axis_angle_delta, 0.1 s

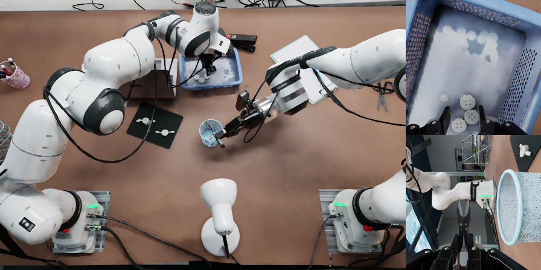R 247 -15 155, -49 87 0, -1 0 -100, 17. L 595 27 59, 2 -1 -100, -91 -41 -1, 42. Camera -46 29 1028, 32 2 -95, -1 -100 -2

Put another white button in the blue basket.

right position: 0.0 0.0 0.0; gripper: 1.7
left position: -4.5 1.8 3.7; rotation: 0.15 0.35 -0.92 3.2; gripper: 4.2
